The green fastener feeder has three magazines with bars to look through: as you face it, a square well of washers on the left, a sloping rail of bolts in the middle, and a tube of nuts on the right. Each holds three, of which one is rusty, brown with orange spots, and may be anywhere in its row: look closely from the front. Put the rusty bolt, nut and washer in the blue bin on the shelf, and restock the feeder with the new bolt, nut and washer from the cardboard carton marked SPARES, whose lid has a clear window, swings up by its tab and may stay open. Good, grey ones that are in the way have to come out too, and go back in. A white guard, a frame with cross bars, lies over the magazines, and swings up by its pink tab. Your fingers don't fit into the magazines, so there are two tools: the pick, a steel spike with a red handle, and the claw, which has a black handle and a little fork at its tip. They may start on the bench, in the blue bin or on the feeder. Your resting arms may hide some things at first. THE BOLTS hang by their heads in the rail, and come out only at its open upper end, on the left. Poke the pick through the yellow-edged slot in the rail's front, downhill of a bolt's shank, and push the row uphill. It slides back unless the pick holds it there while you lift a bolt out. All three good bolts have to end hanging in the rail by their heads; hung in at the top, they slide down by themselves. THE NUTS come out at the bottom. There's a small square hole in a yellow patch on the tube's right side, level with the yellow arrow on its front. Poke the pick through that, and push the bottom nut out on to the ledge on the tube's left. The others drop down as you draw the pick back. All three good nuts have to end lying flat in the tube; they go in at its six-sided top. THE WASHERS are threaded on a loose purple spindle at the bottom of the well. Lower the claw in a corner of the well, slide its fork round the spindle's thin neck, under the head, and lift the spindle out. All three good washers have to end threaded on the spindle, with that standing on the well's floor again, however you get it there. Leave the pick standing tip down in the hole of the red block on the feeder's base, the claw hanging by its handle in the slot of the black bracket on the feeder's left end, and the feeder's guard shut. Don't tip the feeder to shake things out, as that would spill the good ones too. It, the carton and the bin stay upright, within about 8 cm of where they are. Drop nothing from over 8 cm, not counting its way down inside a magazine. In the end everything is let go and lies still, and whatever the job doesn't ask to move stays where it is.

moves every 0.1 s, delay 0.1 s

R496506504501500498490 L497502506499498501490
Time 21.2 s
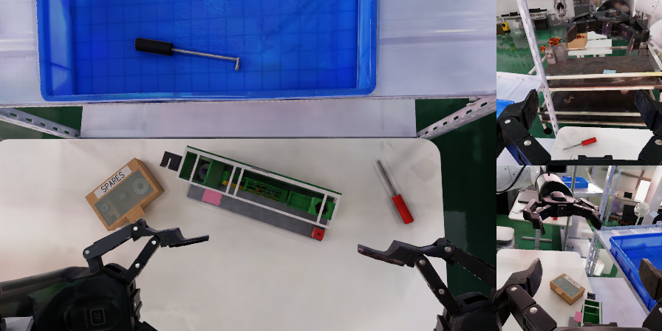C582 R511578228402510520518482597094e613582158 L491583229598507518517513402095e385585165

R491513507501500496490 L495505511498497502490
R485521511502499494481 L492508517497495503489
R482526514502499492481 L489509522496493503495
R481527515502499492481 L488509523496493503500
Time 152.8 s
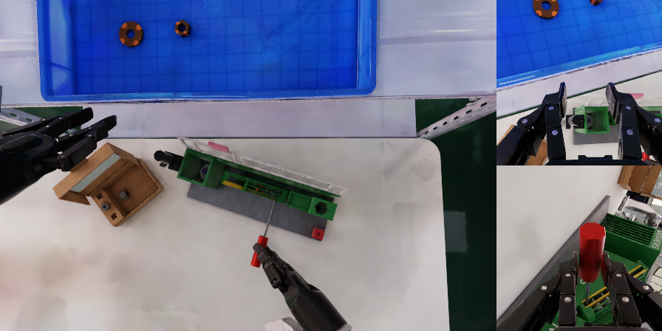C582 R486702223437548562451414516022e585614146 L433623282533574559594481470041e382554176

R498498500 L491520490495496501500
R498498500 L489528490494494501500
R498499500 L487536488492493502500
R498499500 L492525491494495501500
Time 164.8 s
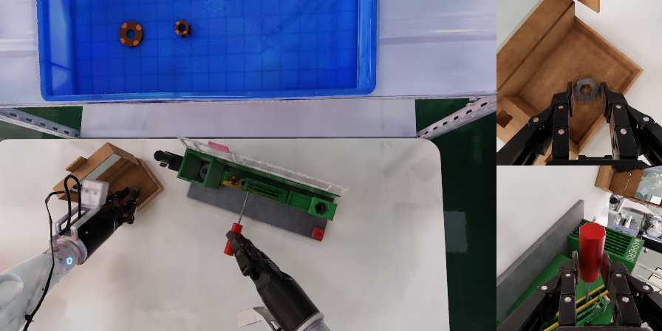C582 R472693231437547562451414516021e578618146 L406710256509586551598502479027e386584167

L530481501499510499490
L532485499499510499490
L533486500499511499490
L534488498499511498490
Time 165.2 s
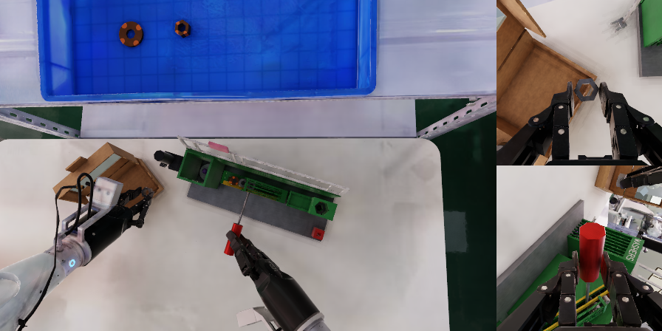C582 R472693231437547562451414516021e578618146 L418703255518586548594500465027e384580168

L536488499499511498490
L525491500500507499490
L526490501500507499490
L531490497500510499490
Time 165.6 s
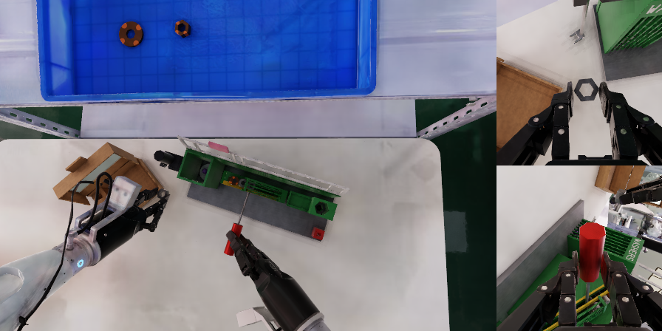C582 R472693231437547562451414516021e578618146 L430699254525586544588499453027e385579171

L539488497500512498490
L525492499500508498490
L525491500500507498490
L529489498500509498490
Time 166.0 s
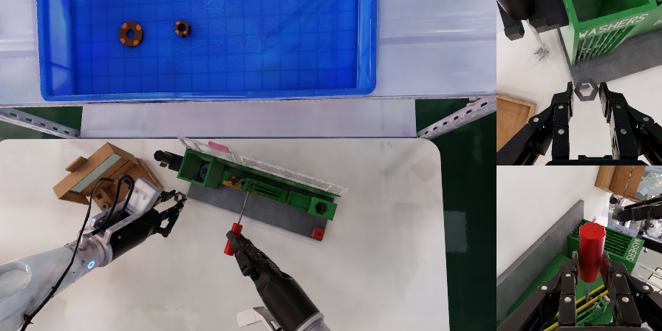C582 R472693231437547562451414516021e578618146 L441696252532586540581497442027e387578173

L538486497500512498490
L526490500500507498490
L526489501501507499490
L530488499501510499490
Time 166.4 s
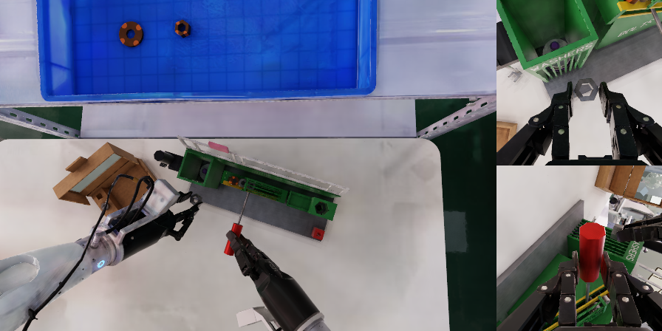C582 R472693231437547562451414516021e578618146 L452692251538585536574495433027e389578177

L538485498501512498490
L525489500501507498490
L524489501501507499490
L530488500502509499490
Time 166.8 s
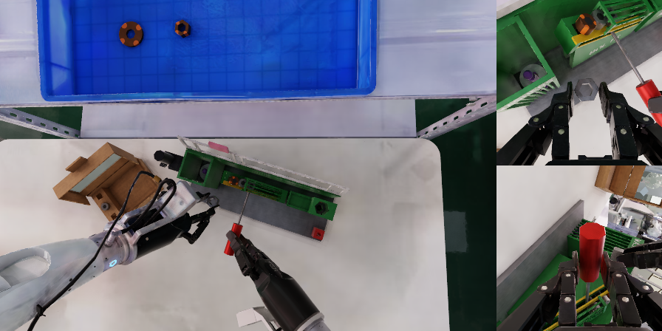C582 R472693231437547562451414516021e578618146 L463688249544584531564495424027e392578180

L539484501503511498490e512504512
L526489500502508498490
L525491500502508499490
L529492498502509499490
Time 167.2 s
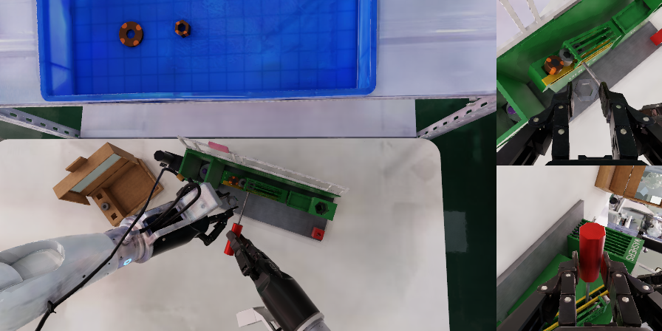C582 R472693231437547562451414516021e578618146 L474683249549582528554496416027e395579184

L538487500503511498490
L525491501502506499490
L525492502502506499490
L531492500504509500490
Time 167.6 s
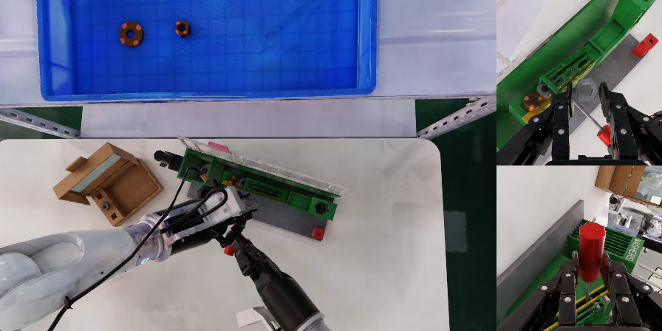C582 R472693231437547562451414516021e578618146 L485680248553581525544498410027e400579188

L539490500504510499490
L527493500503507499490
L526494501503507499490
L531495501504508500490
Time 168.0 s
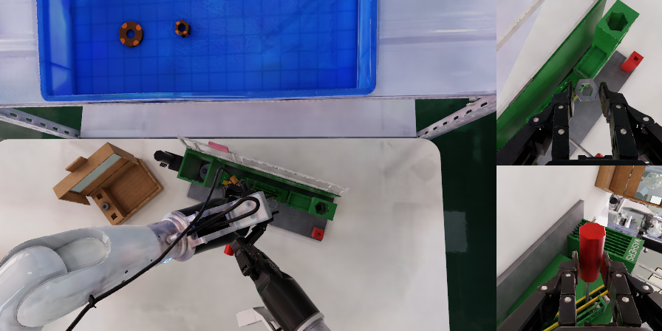C582 R472693231437547562451414516021e578618146 L498677248557579522533503406027e406580192

L539493500505509499490
L526494500503507499490
L522497499503506499490
L521500500503505500490
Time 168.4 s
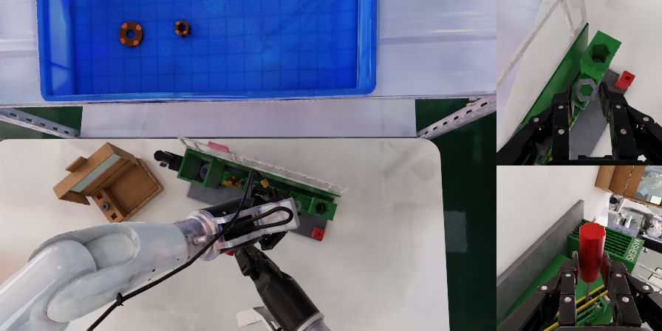C582 R472693231437547562451414516021e578618146 L509675248560578520523507403027e411581195

L524500498503505500490
L519501498502504500490
L515500499502503499490
L510500500501503500490
